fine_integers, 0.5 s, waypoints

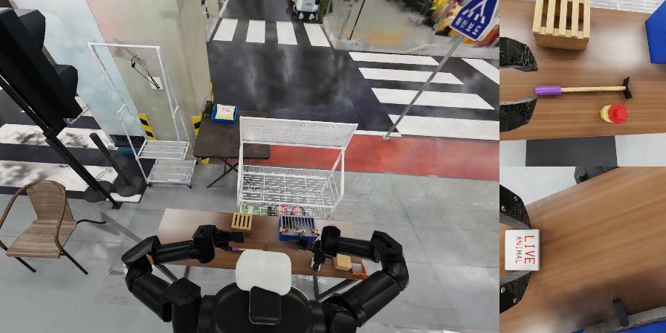R 304 -355 26, -3 -7 -100, 94 -34 0, 55. L 351 137 148, 20 -26 -94, -98 0 -21, 34. Camera -51 58 1303, 64 0 -77, 4 -100 3
30399,-35487,2569,25369,17864,-932,5519,35052,13687,14753,21297,-21982,5165,3391

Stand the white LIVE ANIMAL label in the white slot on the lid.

31141,-35228,9473,25837,17219,137,1483,35061,13697,14747,21294,-21979,5153,3536
